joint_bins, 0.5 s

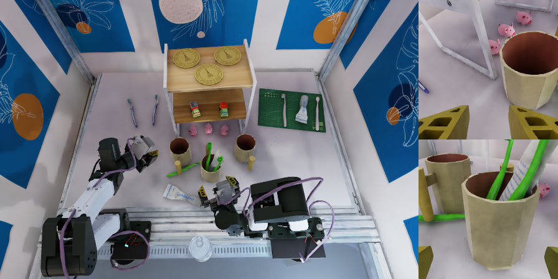R joints 91 110 17 69 68 22, 150 -26 71, 92 36 -16, 36 -93 0, 93. L joints 2 58 18 7 39 34, 278 211 126, 66 -61 -45, -73 -66 -18, 31. Camera -164 -7 960, 50 0 -87, -2 -100 -1

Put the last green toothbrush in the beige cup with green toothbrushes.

128 128 128 127 128 128 255 111 129 128 97 124 142 87
